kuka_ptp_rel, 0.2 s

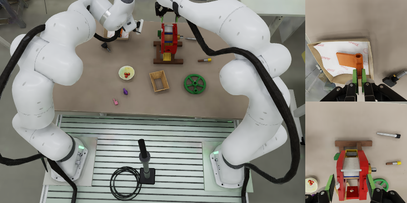R joints 25 19 6 -80 -1 101 31, 577 -75 228, 0 1 -100, 3 -100 -1, 64. L joints -34 21 11 -106 21 132 56, 635 203 57, 23 26 -94, -97 6 -22, 12. Camera -204 -17 1076, 38 0 -92, 4 -100 1

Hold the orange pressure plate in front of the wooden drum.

R: GRIP(63.9)
L: PTP_REL {A1 0.04, A2 -1.52, A3 -0.22, A4 1.00, A5 -0.27, A6 -2.42, A7 0.84}
L: GRIP(0.3)
